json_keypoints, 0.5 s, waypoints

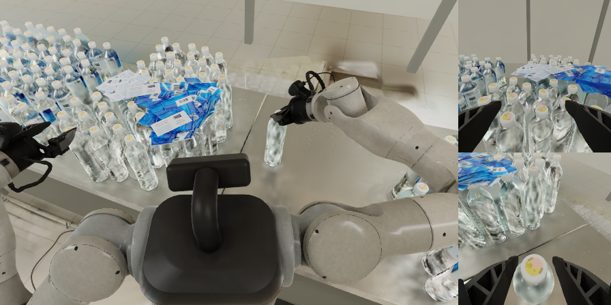R 452 -194 233, 59 49 -64, 64 -77 0, 46. L 352 412 319, 90 -35 -26, -36 -93 2, 82. Camera -188 -31 844, 63 0 -77, -4 -100 -3
{"right": {"points": [381.5, -252.8, 310.2, 431.0, -168.5, 233.4, 473.1, -218.7, 233.3]}, "left": {"points": [243.8, 454.2, 349.7, 333.3, 364.1, 319.7, 370.3, 459.6, 318.2]}}

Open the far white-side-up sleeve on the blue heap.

{"right": {"points": [376.4, -252.3, 340.5, 425.8, -167.8, 263.5, 468.2, -218.9, 263.3]}, "left": {"points": [259.6, 444.8, 353.2, 358.6, 381.5, 319.2, 376.3, 424.9, 322.7]}}
